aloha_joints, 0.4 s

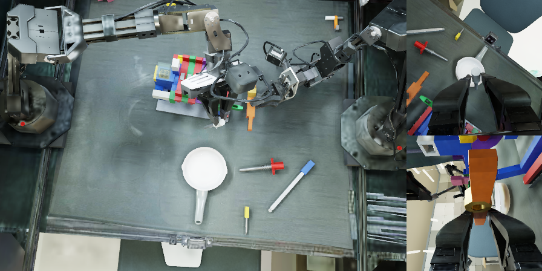R joints -43 25 57 107 87 -83, 37 -122 105, -50 87 -1, 0 -1 -100, 18. L joints 13 26 -24 -47 88 62, -45 -31 235, -72 -15 -68, -50 78 37, 14. Camera -272 -11 1031, 23 1 -97, 7 -100 0
[0.225, 0.454, -0.422, -0.828, 1.544, 1.081, 0.22, -0.758, 0.444, 0.996, 1.875, 1.520, -1.444, 0.28]

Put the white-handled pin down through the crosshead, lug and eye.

[0.492, 0.491, -0.522, -0.995, 1.508, 1.382, 0.00, -0.691, 0.514, 0.939, 1.977, 1.520, -1.465, 0.00]
